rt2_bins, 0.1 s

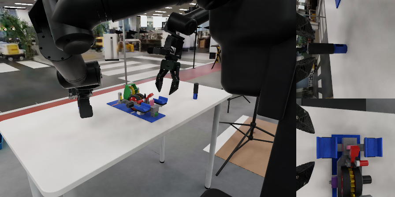R 359 -86 94, -1 27 -96, 100 1 -1, 63. L 630 225 90, 80 -33 -50, 38 93 0, 41. Camera -232 644 403, 65 -68 -34, -72 -70 0

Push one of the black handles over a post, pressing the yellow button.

0 128 128 128 128 128 128 84 130 127 127 128 128 128 146
